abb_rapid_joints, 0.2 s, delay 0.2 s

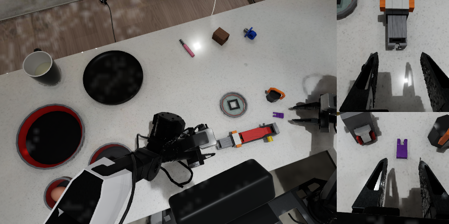R joints -53 117 -44 39 66 -129, 227 -405 35, 47 67 -58, 81 -58 -1, 36. L joints -50 125 -73 -8 -27 46, 250 -106 53, -14 -80 -58, -99 16 1, 48. Camera 186 51 718, 29 -13 -95, -41 -91 0
T_ROB_R: MoveAbsJ [-52.6,117.1,-44.4,39.3,65.6,-129.1], vmax, fine, tool0;
T_ROB_R: g_MoveTo 35.6;
T_ROB_L: MoveAbsJ [-49.9,124.6,-73.5,-7.8,-26.6,45.8], vmax, fine, tool0;
T_ROB_L: g_MoveTo 48.3;

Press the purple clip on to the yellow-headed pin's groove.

T_ROB_R: MoveAbsJ [-52.0,116.9,-43.7,37.8,65.8,-128.2], vmax, fine, tool0;
T_ROB_R: g_MoveTo 35.4;
T_ROB_L: g_MoveTo 47.6;
